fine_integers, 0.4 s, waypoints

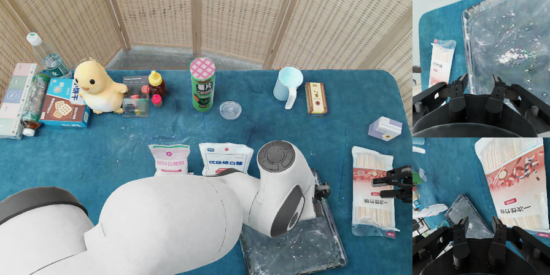R 440 -467 116, -1 63 -77, -40 -71 -58, 46. L 394 -268 92, -6 -47 -88, -15 88 -46, 46. Camera 248 -1 872, 36 3 -93, 10 -100 0
43967,-46700,11597,-24158,4914,1958,4634,39423,-26814,9238,2047,-29515,7272,4609

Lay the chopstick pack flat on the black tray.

46175,-56294,8675,-24694,1584,-224,4642,45628,-37672,9038,-640,-29471,9398,4600
